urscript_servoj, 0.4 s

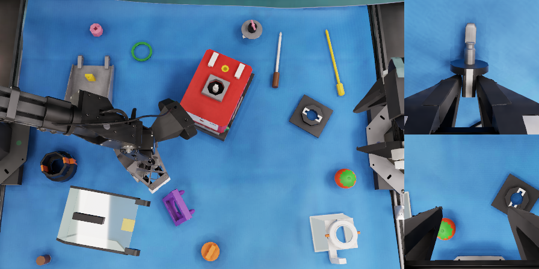R joints 7 -52 48 -3 64 6, -10 -266 225, 0 49 -87, 100 0 0, 59. L joints -7 15 27 -10 51 -38, -46 128 25, -7 8 -99, -77 -64 0, 11. Camera -153 3 790, 22 -1 -97, 1 -100 1
servoj([0.1192, -0.9059, 0.8464, -0.0516, 1.1087, 0.1021]) # right
rq_move(35) # right
servoj([-0.1237, 0.2585, 0.4729, -0.1762, 0.8847, -0.6678]) # left
rq_move(215) # left

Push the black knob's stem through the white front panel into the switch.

rq_move(32) # right
servoj([-0.1368, 0.2494, 0.3659, -0.0751, 0.9726, -0.8713]) # left
rq_move(255) # left
